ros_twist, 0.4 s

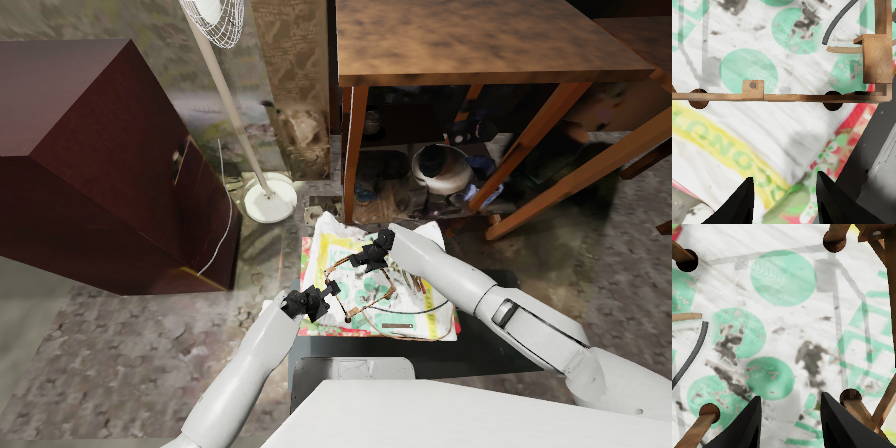R 489 -46 176, -16 33 -93, 93 37 -3, 32. L 350 111 197, 22 -39 -89, -87 -49 1, 33. Base. Camera 161 62 1072, 51 1 -86, 0 -100 -1

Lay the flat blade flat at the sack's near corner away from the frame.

right_twist: {linear: {x: -0.087, y: -0.068, z: -0.003}, angular: {x: -0.18, y: -0.05, z: -0.18}}
right_gripper: {position: 0.034}
left_twist: {linear: {x: -0.009, y: 0.024, z: 0.006}, angular: {x: -0.01, y: 0.00, z: -0.01}}
left_gripper: {position: 0.034}
cmd_vel: {linear: {x: 0.000, y: 0.000}, angular: {z: 0.000}}
